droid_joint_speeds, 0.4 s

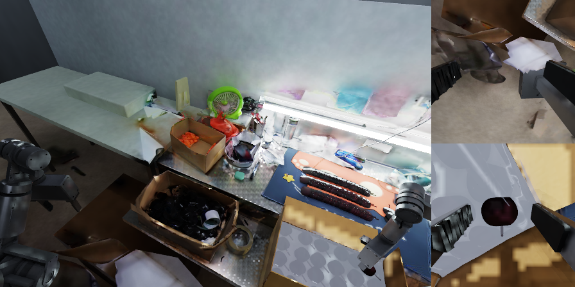R joints 129 -12 -140 -113 71 96 20, 342 -595 33, -5 -11 -99, 49 -87 7, 67. L joints 56 73 -86 -107 -15 140 -21, 483 526 146, 3 -2 -100, -2 -100 1, 96. Torso joints 374. Base. Camera 57 0 832, 76 -3 -65, -1 -100 3

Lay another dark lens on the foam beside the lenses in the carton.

[0.02, 0.02, 0.03, -0.03, 0.03, 0.04, 0.00, 0.32, 0.00, 0.00, 0.00, 0.00, 0.00, 0.00, 0.00, 0.00, 0.000, 0.000, 0.000, 0.000]
